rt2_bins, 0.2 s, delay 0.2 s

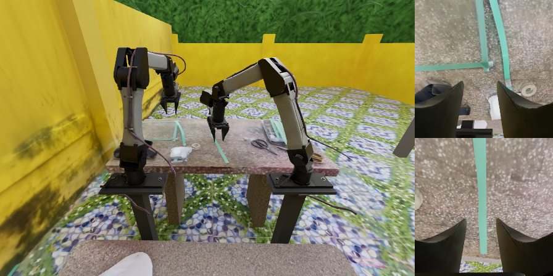R 268 -14 50, 20 3 -98, 21 -98 1, 42. L 388 236 150, 32 0 -95, -1 -100 -1, 46. Camera -501 42 469, 88 0 -48, 0 -100 0

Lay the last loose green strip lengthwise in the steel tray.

0 128 128 128 128 128 128 133 128 128 128 128 128 128 120
